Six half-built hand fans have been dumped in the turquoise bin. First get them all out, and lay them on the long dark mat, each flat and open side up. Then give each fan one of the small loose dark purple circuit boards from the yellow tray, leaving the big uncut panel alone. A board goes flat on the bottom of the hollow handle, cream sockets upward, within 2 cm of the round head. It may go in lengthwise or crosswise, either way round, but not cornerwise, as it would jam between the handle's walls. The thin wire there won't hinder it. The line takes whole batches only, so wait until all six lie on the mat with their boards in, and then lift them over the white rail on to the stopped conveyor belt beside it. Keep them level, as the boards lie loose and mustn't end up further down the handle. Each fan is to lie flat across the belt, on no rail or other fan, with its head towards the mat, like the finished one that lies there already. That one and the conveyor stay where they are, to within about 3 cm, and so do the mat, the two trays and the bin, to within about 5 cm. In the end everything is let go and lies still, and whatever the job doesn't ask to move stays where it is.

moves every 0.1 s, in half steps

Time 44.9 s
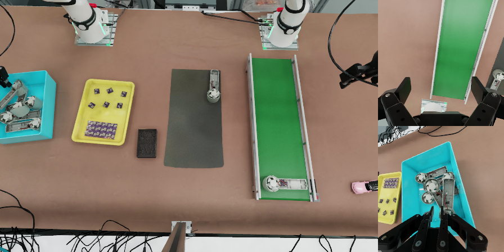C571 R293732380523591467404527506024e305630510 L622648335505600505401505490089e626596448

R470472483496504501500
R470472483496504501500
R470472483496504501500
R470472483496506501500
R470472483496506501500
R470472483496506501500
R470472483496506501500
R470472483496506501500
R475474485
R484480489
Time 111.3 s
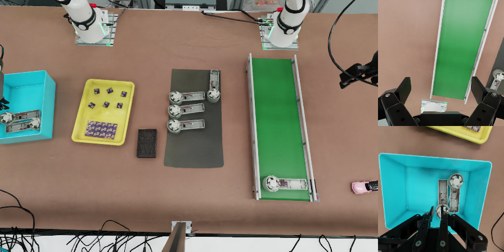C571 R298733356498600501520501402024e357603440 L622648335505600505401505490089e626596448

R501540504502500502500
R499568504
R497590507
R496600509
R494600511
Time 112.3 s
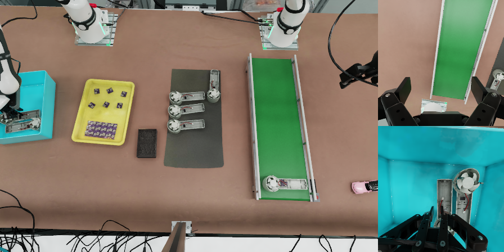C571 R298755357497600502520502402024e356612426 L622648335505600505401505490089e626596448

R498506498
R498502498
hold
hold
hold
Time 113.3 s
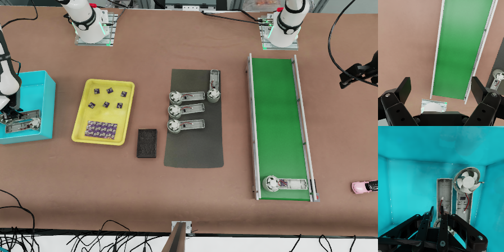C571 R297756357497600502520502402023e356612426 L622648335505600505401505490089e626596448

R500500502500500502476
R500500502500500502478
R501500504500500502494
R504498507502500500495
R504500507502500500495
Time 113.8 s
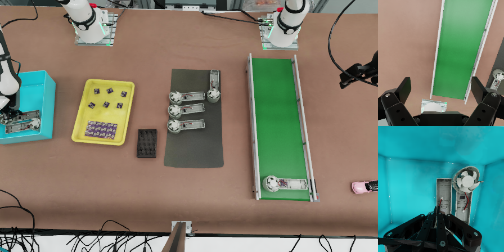C571 R297755356497600501520501402005e356612426 L622648335505600505401505490089e626596448

R504500507
R504500509
R504500509
R504500509
R509482513
R511464516
R516430519
R519400523
R522366530
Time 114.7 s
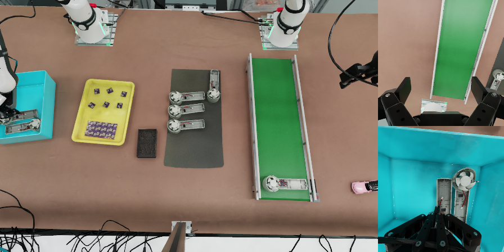C571 R296749355496600501522501402003e357610429 L622648335505600505401505490089e626596448

R527340533
R531342535
R534354536
R530390537
R525422536
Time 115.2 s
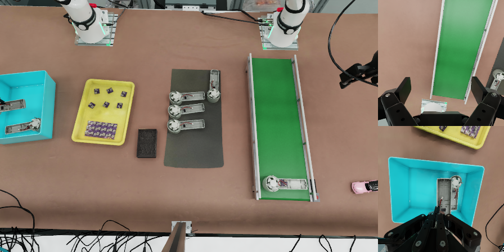C571 R299724356497600500522500402003e357600445 L622648335505600505401505490089e626596448

R518458531
R514480528505504503497
R509492525505504503497
R509494525505504503497
R507492523505506503497
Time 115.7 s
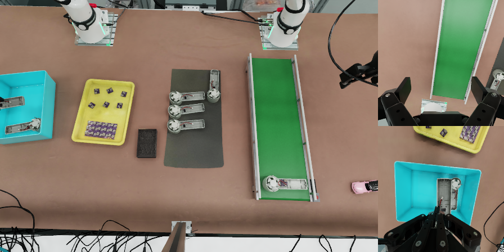C571 R300722358498600500522500403003e356599449 L622648335505600505401505490089e626596448

R506490521505506503497
R506490519505504503497
R506490519505504503497
R527488525503504504497
R549486529503506504497
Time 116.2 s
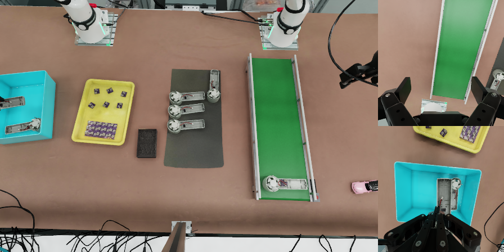C571 R301722358498600500522501402003e356598450 L622648335505600505401505490089e626596448

R595482538502506502497
R635476544500506500497
R672472554498506498497
R693470559495506497497
R700470564493508497497
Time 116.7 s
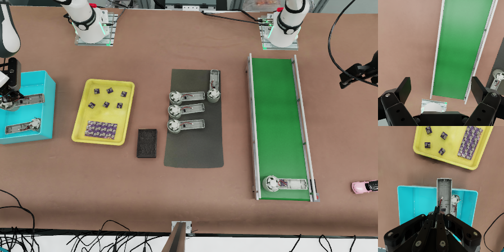C571 R325721362497600501519502402003e357595461 L622648335505600505401505490089e626596448

R697472567493508497497
R691478570494508499497
R685482569494506499497
R681488568494506501497
R678492566494508501497
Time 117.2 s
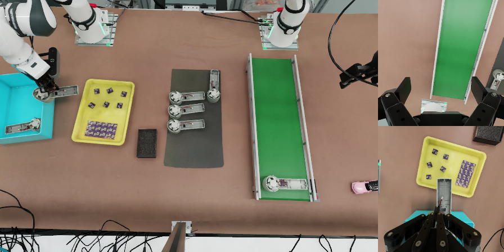C571 R361719371500600499516499401003e357593476 L622648335505600505401505490089e626596448

R676496565495508503497
R676500563492508502497
R676502563492510500497
R678502563493510497497
R678502564493510497497
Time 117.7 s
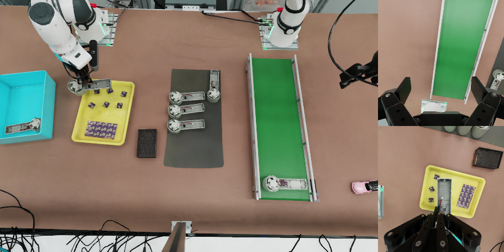C571 R395720380499600497514497401003e359593480 L622648335505600505401505490089e626596448

R680500562495510497497
R679502558495512497497
R678508554495512497497
R679512548496512499497
R682512543498510498497
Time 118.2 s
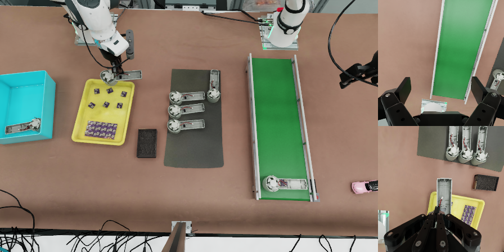C571 R425720390501600493510493401003e364593479 L622648335505600505401505490089e626596448

R687514540498510498497
R689514540500512498497
R691516537500512498497
R692518533500512498497
R692524521498510500497
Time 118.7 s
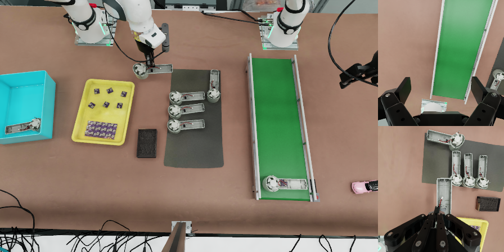C571 R462722401504600492506492400003e378595468 L622648335505600505401505490089e626596448

R690530511496508503497
R681544499497506505497
R676556494497504505497
R632580488497504507497
R595598483495504507497
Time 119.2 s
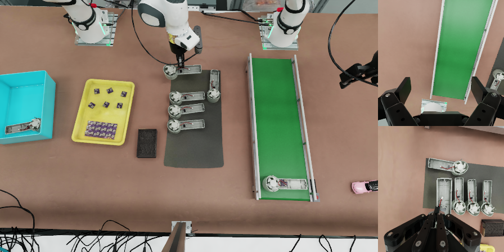C571 R493732404506600494505493400003e397604453 L622648335505600505401505490089e626596448

R549604482495506507497
R524600479493506505497
R509580476491504504497
R505562475491504504497
R505542475491504504497
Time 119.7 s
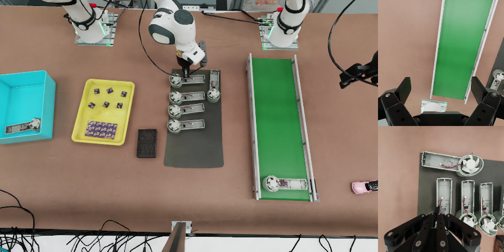C571 R497750403504600495504495400003e407613444 L622648335505600505401505490089e626596448

R507528474491502504497
R508512478490502502497
R507502482488502502497
R505496485488502502497
R504494487488502502497e502500502
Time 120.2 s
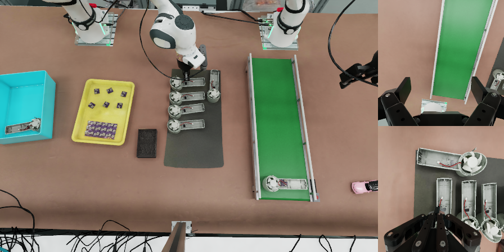C571 R498754401504600495504495400003e409615443 L622648335505600505401505490089e626596448

R504494487490502502497e500500500
R502494489490502502497
R502494491492502502497
R502494491492504502497
R502494491492504502497
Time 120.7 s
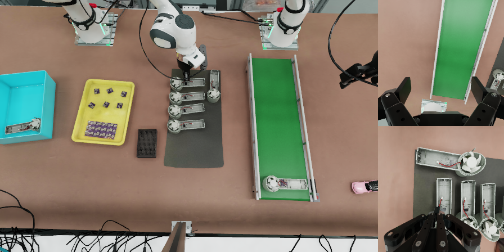C571 R498754401503600494504494400003e409615443 L622648335505600505401505490089e626596448

R502494491492504502497
R502494491492502502497
R502494491492502502497
R502494491492502502497
R502494491494502501497
R503494493494502501497
R503494493494502501497
R503494493494502501497
R502494491494502501497
R502494491494502501497
R503494493494502501497
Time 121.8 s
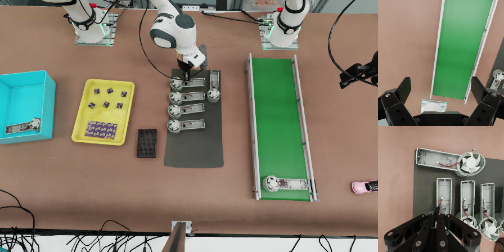C571 R498753401503600493504493400003e409615443 L622648335505600505401505490089e626596448

R503494493494502501497
R501496494494502501497
R501496494494502501497
R501496494
R501496494
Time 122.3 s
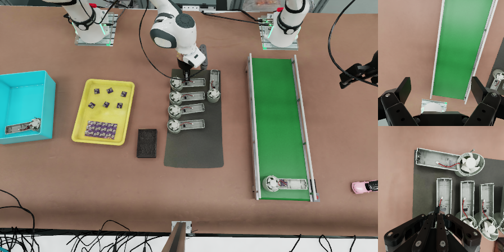C571 R498753401503600493504493400003e409615443 L622648335505600505401505490089e626596448

R501496494
R501496494
R501496496
R502496498
hold
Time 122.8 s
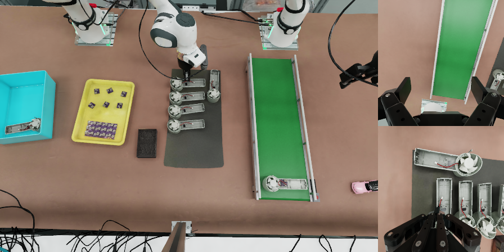C571 R498753400503600491504491401003e409615443 L622648335505600505401505490089e626596448

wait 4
R498504500
R498510500
R498514500
R498518500
R498516500500500502519
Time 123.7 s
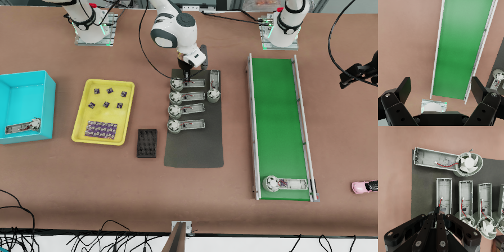C571 R498754400503600490504490401003e409616443 L622648335505600505401505490089e626596448

R500512500500500500519
R502508498500500500518
R502506498500500500505
R502506498
R502506498
R500486500
R500466502
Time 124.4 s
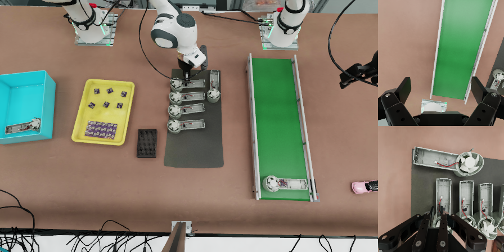C571 R498754400503599490504490401022e409615443 L622648335505600505401505490089e626596448

R500424502
R495384505
R478346502502506502500
R462322502504514499500
R412350489505534497500
